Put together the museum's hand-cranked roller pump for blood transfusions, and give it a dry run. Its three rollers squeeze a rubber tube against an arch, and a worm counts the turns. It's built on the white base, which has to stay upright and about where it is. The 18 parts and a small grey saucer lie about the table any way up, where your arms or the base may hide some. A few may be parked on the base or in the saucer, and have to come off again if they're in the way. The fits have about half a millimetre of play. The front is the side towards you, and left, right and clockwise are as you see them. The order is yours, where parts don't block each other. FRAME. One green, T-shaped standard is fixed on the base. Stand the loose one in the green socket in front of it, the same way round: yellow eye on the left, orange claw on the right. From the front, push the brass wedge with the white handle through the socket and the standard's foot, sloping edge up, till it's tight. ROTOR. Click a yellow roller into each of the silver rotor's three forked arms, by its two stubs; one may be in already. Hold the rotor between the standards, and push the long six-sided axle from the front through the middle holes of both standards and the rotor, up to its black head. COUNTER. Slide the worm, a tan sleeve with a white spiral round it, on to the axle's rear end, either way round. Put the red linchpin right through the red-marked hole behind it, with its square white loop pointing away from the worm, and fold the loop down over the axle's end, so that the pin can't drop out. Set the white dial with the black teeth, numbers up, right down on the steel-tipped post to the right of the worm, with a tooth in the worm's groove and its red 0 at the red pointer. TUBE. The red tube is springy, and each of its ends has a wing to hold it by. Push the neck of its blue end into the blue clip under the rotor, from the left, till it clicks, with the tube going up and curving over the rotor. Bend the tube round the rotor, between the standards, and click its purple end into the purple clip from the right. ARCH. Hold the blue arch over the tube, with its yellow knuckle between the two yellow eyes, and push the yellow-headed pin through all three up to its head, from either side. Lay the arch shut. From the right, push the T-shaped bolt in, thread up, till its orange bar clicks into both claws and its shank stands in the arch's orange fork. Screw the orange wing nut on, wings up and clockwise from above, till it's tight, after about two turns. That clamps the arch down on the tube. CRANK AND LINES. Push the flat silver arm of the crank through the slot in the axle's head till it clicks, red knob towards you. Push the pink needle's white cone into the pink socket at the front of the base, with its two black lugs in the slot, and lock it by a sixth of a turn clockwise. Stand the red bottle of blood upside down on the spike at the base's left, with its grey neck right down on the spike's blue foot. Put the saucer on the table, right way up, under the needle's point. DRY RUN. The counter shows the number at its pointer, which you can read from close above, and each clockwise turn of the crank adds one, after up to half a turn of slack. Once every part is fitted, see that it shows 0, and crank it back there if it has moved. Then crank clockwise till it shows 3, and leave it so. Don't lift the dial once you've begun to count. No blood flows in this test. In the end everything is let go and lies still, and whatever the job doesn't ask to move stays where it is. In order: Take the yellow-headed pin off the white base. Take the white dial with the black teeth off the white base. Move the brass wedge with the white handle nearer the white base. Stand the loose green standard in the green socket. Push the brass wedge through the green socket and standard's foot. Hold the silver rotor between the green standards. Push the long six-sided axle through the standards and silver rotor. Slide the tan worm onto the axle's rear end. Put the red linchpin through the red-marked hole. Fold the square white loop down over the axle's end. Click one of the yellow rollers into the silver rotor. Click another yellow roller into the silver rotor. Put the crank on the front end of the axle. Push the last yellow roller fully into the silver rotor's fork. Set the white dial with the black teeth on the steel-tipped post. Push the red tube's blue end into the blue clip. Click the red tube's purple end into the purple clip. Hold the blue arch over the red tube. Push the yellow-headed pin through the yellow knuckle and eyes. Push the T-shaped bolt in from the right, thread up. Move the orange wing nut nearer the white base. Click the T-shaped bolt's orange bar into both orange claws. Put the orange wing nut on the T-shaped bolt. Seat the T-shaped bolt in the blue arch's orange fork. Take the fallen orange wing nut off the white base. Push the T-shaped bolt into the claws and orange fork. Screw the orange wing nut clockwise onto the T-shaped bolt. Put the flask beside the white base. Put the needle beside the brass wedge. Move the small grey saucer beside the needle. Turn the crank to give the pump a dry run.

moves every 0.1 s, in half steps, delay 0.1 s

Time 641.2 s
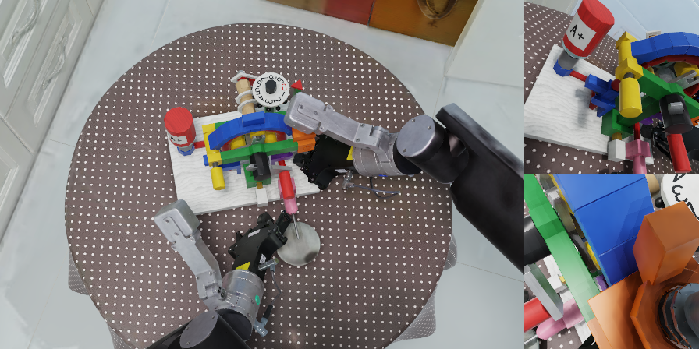C571 R510762350438575522532499595000e591682274 L498759327521557580577441522000e419722230

R507520487 L495502514
R507520487 L497500510
R507520487 L498500504
R507520487
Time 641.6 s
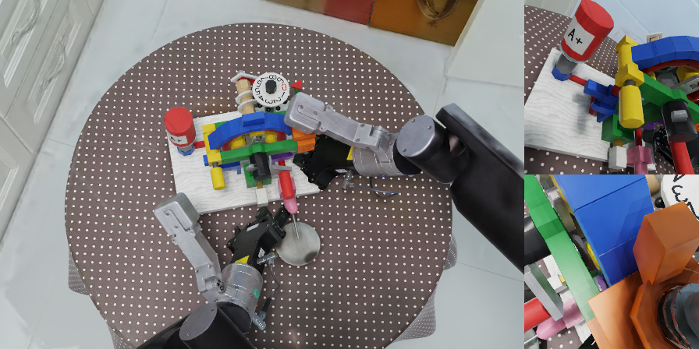C571 R510762350438575522532499595000e591682274 L497760329521557580578441522000e420722231

R507520487
R507520487
R507520487
R507520487
R507520487
R507520487 L498500506
R507520487 L497500510
R507520487 L497500512
R507520487 L497500512
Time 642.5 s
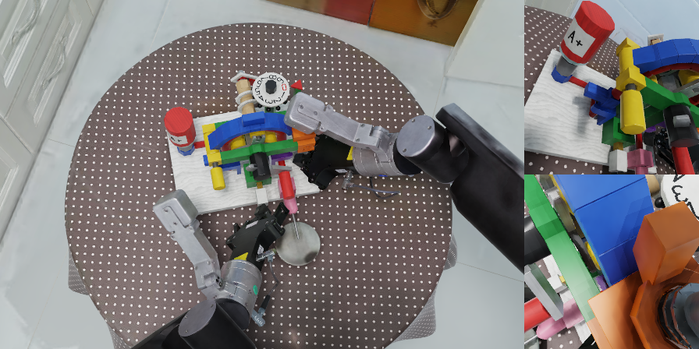C571 R510762350438575522532499595000e591682274 L497760330521557579578441522000e420722232

R507520487 L497500512
R507520487 L497498514
R507520487 L495498512
R507520487 L493496511
